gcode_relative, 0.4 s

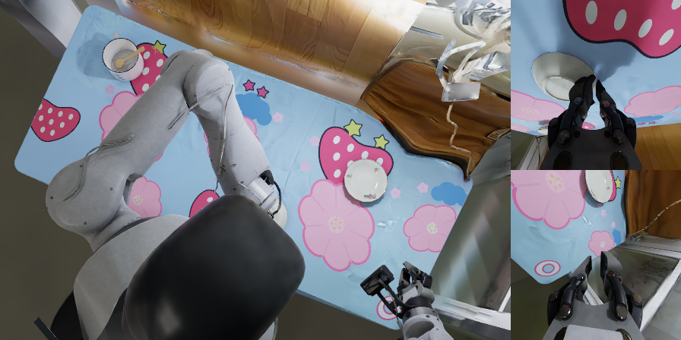R 391 -280 174, 50 45 -74, 82 5 57, 15. L 234 93 16, -1 1 -100, -7 100 1, 0. Camera 149 -18 1470, 10 11 -99, 74 -67 0

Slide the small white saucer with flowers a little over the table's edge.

T1 G91 G1 X0.0 Y0.0 Z0.0 A0.0 B0.0 C0.0 S16.2
T2 G91 G1 X3.1 Y-44.5 Z0.2 A0.0 B0.0 C-0.1 S0.0
